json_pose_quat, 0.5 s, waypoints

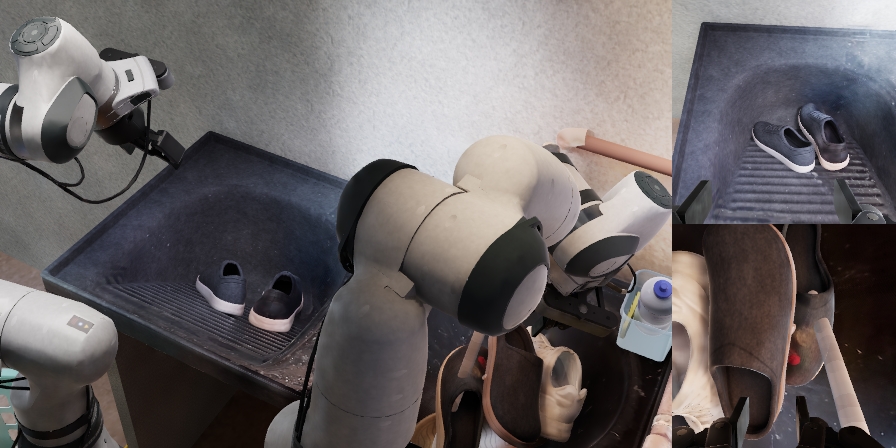R 498 -305 64, -4 37 -93, -35 87 35, 39. L 355 305 278, 51 1 -86, 2 -100 1, 89. Camera -465 -487 1085, 66 37 -65, 49 -87 0
{"right": {"position": [0.498, -0.305, 0.064], "rotation": [0.016, -0.178, 0.966, 0.186], "gripper": 0.039}, "left": {"position": [0.355, 0.305, 0.278], "rotation": [0.000, 0.965, 0.012, 0.262], "gripper": 0.089}}

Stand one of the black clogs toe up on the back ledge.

{"right": {"position": [0.495, -0.279, -0.010], "rotation": [0.013, -0.177, 0.966, 0.188], "gripper": 0.040}}
